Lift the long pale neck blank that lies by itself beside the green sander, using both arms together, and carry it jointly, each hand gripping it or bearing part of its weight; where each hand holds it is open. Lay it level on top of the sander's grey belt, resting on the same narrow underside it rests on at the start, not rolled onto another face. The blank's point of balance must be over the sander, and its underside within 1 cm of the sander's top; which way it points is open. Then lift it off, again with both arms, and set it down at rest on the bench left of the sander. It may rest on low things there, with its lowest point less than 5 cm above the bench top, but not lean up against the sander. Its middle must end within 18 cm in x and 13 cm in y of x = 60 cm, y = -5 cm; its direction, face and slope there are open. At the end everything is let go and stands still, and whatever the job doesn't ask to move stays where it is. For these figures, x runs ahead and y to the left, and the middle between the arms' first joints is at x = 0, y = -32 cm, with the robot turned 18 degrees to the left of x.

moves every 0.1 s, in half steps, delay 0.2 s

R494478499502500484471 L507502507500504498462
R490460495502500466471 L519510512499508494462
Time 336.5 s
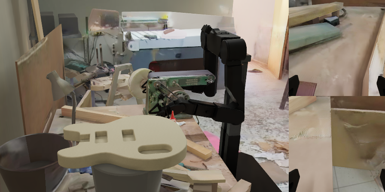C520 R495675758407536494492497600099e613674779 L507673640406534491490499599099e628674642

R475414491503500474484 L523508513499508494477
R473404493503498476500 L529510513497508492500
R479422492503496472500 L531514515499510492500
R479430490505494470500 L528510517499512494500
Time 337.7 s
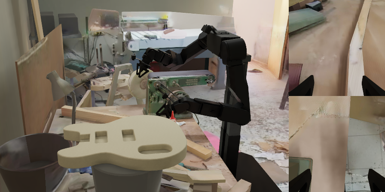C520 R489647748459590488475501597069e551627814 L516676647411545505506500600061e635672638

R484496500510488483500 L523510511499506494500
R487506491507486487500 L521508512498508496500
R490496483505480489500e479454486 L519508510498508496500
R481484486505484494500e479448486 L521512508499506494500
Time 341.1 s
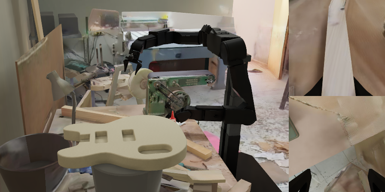C520 R475640737472592474405478522069e534582811 L523693654416552516519500598030e640670634

R493522487497468512500 L494508501500498498470
R491522487496468514500 L494502499494504501490
R492520483497466512500 L496498500488508503490
R490520483497468512500 L500496498479512506490
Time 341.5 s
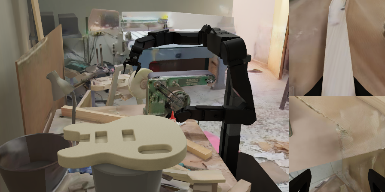C520 R474643734471589464405468497069e533583810 L523693654416552515518501598031e640670634

R486516478495468513500 L504492500473516509490
R490518479493466513500 L508490505473520511490
R490520477493468513500e492526485 L509490513475522511490
R491522475495468511500e490524481 L510492519477522512490
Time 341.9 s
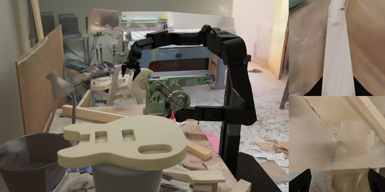C520 R472648731473585454413458473069e532585807 L522692652414549511522516596031e640669631

R491522469493466511500 L512492519477522512490
R488526464495468513500 L514492518477522512490
R490534467496468514500 L515492514477520512490
R492552463497466512500 L514492516478520514490
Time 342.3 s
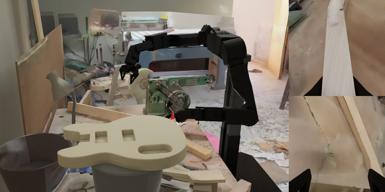C520 R470651725478579444428447454069e529588802 L522691652411544512530536588031e640667626

R490558463499470510500 L514494516481520512490
R495546475502482504500 L516500516487514507490
R496538481502492502500 L515500514492510503490
R492532485500494504500 L513500511492510503490
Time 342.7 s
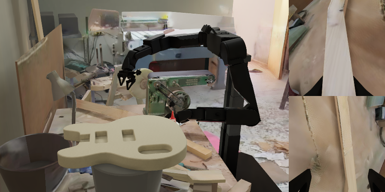C520 R468659717485576437446440441070e526591795 L522690652408537515534552579031e640665621

R496536483 L511498509492510503490
R500532484502496500500 L513500511494510501490
R497524488 L511500511494508501490
R497520492500498500500 L513500513496508502490
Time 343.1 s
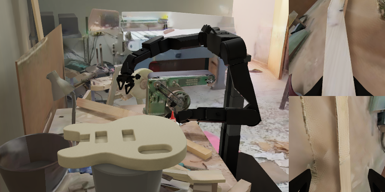C520 R466664712486575435449439439070e524593789 L522689652408535515534557575031e640665620

R499520494500496500500 L513502513496508502490
R499520494 L513502513496508502490
R499518494502498502500 L513502511496508500490
R501518492 L513502511496508500490
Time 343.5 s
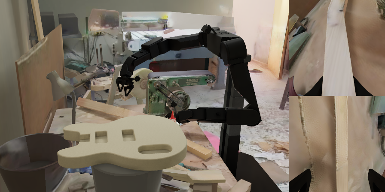C520 R466667710487575435451438438070e523595786 L522689652407534516534559573031e640664619

R502516496 L513502511498508500490
R502512500 L513502511498506500490
R502508502 L513502511
R502506502 L511502511
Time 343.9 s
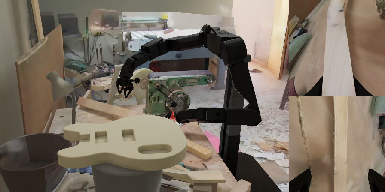C520 R465668709487575435452438438070e522596784 L522689652407533517534561572031e640664619

R502506502 L507500509
R502504502 L505500507
L504500504
hold
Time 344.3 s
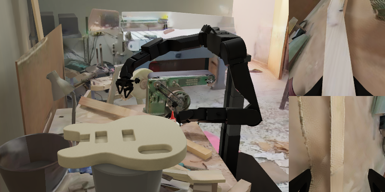C520 R465669709487575435452438438070e522596784 L523689653407533518536561571031e640664618

hold
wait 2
R498526484
R496550465496502500500
R502550466
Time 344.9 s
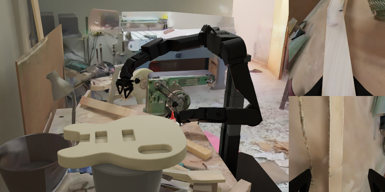C520 R465670709487575435453438438070e522597783 L524689654407533518536561570031e640664618

R501546468
R487534472
R485534472
R498526478
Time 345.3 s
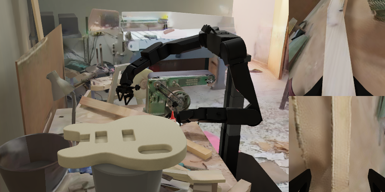C520 R465679702487574434452437439070e522603777 L524689654407533518536561570031e640664618

R497522488
R489516491500502502500
R492518485
R500518482
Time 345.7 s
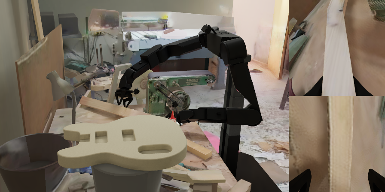C520 R464684698487574434452437439070e521606770 L524689654407533518536561570031e641664618

R500516486
R495512491
R495512491
R495512489
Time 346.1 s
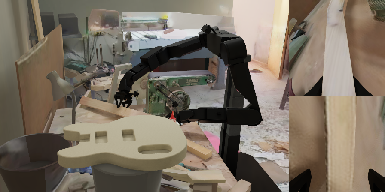C520 R463687695487573434452436439070e521608766 L524689654407533518536561570031e641664618

R497510490
R499506494500502500460
R498502500500502500460
R500498500498500500460
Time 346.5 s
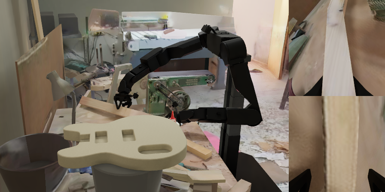C520 R463689694487574434452437439063e521610762 L524689654407533518536561570031e641664618

R498498500498500500465
R498498502500500500473
R498498502500502500473
R498498500500502500473
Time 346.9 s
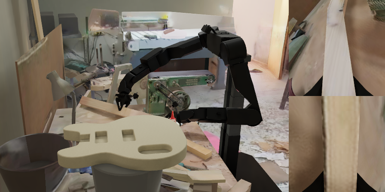C520 R463689694486573433452436440028e522610763 L524689654407533518536561570031e641664618

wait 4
R500478500 L496478496500498500490
R498456500500502500490 L493458491498496500490
R502430498500504500490 L486426482
R499406494500506502490 L477404469
R492372483497508506490 L465378456501504510490
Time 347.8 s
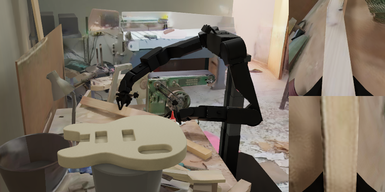C520 R464688695486576436448439440028e521608765 L525686654409537518538561570031e640663616

R483342476497510508490 L454362447503508512490
R484332476495512508490 L447354436503512512490
R492338481497516508490 L450362438505514511490
R506348483499516506490 L463366438505514509490
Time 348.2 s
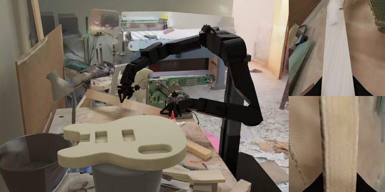C520 R466673696483580442440445442028e521601773 L523671650412540526546557568031e636657606

R516348484500514502490 L472368443508514505490
R524346481500512502490e503470526 L484366448506512505490
R528346483500510504490e504474523 L491368453504510504490
R536356482496510502490 L504372460504508502490
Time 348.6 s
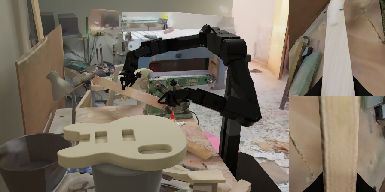C520 R471652695478584450430451448028e521593779 L520651642419541542558550565031e629644591

R544364487498508500490 L510376463504506502490
R550364487500508500490 L518380468506508503490
R554368488500508500490 L524382468506508501490
R566388489500510496490 L532398467505508494490
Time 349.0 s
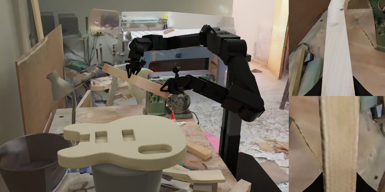C520 R480633694479588457422459453028e521588782 L524632636426543551567542561031e627628580

R577402494503512494490 L537412470505510492490
R577426494503510494490 L537436472507510493490
R573444494503508492490 L535456476507510491490
R563456497501506492490 L528466481507508491490
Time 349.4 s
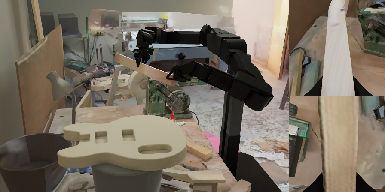C520 R495617693483591463414467460028e522577784 L532614631434546560575535556031e631610572

R563460497501508494490 L530470481505508490490
R571464498501508492490e515434508 L536476482507508489490
R565468497501506492490e515426506 L530482485507508491490
R563470499503508494490 L530488487507508491490
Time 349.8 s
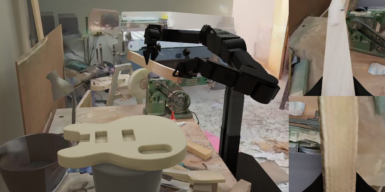C520 R508614693490594468408478466028e523572785 L540610627445550567583524551031e636601571

R571480498501510492490 L534494484507508489490
R567486497501508492490e512456499 L532500487505508489490
R561494499501506492490e512452497 L527508489507508489490
R559498498501508492490 L527514489507508491490
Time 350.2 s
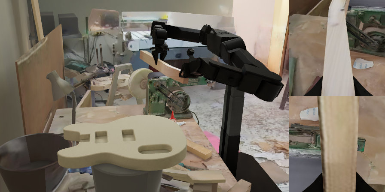C520 R522615694497596473404489473028e524565785 L548611625456552573589513544031e639598571

R557504496499506492490 L527520489505506490490
R535498496 L515512492503502494490
R521504494498500500490e505478492 L507518493502500496490
R513510493e503476490 L505524492
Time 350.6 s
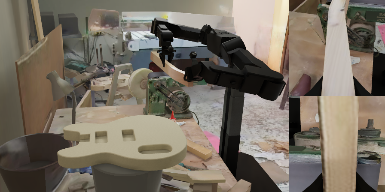C520 R533618694503597475402498480028e525561784 L554614624465553577592505538031e640597571

R513510495498500502490 L505528494504498498490
R511504495498500502490 L503522494
R509502493 L501518494502498500490
R507500493 L499516494
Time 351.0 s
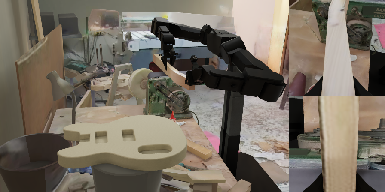C520 R536623695505597476402500481028e525560783 L556619624468553578593502537031e641599572

R505500492496500502490 L499514494502498500490
R505498492 L497512492
R505500492496500502490e501490494 L497512494500498500490
R507502495e501490494 L497510494
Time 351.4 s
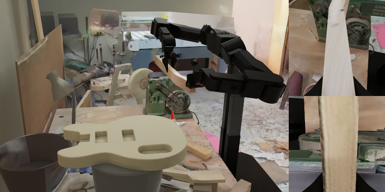C520 R538625695505597476402501482028e524561782 L557622624469552579593501536031e641601572

R503498494 L497504494
R503496494 L494500495
R503496494 L494498495
R501496494 L494500495
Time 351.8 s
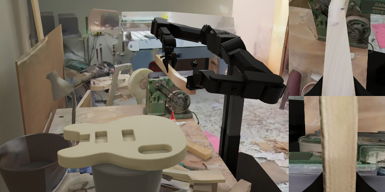C520 R538626694505597475402500482028e524561782 L557624624470553579593499536031e641602572

R501496494 L494500495
R503496494 L494500495
R503496494 L494500495
R500496496 L494500495
R500496496 L494500495
R502498496 L494500495
R502498496 L494498495
L494498495
L494498495
R500498496500500500535 L494498495500498502532
R502498496500500500535 L494498495500498502532
R500500500502498500531 L490496495502496502528
